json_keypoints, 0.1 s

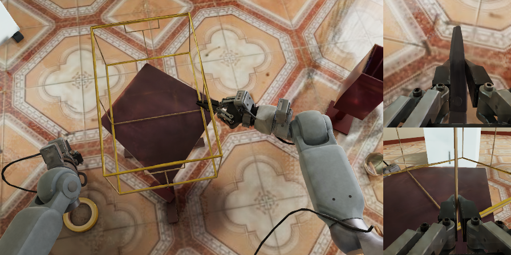R 573 44 320, 21 96 -18, 98 -21 0, 5. L 443 439 119, 53 32 -78, 52 -85 0, 16. Camera 127 4 1186, 39 6 -92, 14 -99 0
{"right": {"points": [547.7, -71.2, 341.2, 560.5, 46.9, 319.9, 585.1, 41.6, 320.1]}, "left": {"points": [379.5, 399.9, 212.8, 452.2, 423.4, 118.6, 433.4, 454.2, 118.7]}}

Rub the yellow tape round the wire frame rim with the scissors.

{"right": {"points": [547.9, -71.6, 335.9, 563.1, 45.7, 313.0, 582.7, 41.4, 313.0]}, "left": {"points": [370.9, 401.9, 250.3, 444.9, 425.0, 158.1, 436.5, 443.1, 158.1]}}
